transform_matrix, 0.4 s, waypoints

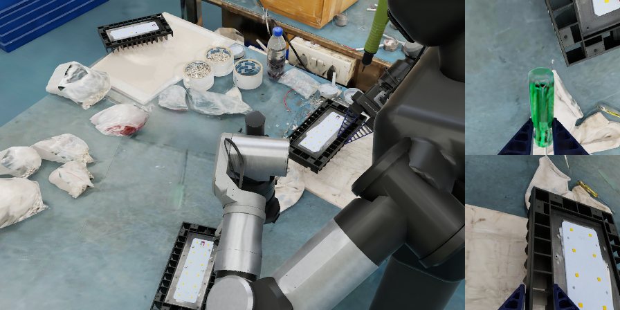R 244 -204 77, 28 81 -51, 91 -5 41, 25. L 294 142 87, 12 -17 -98, 99 6 11, 17. Camera -65 723 1004, 39 -56 -73, -82 -57 0
right matrix: -0.301 0.912 0.277 0.244 0.582 -0.054 0.812 -0.204 0.755 0.406 -0.515 0.077; gripper: 0.025
left matrix: -0.039 0.992 0.123 0.294 0.983 0.060 -0.174 0.142 -0.179 0.114 -0.977 0.087; gripper: 0.017

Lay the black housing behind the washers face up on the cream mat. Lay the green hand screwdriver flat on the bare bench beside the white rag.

right matrix: -0.386 0.905 0.181 0.208 0.537 0.061 0.841 -0.236 0.750 0.422 -0.510 0.073; gripper: 0.000
left matrix: -0.091 0.994 0.055 0.231 0.980 0.099 -0.175 0.139 -0.180 0.038 -0.983 0.072; gripper: 0.000
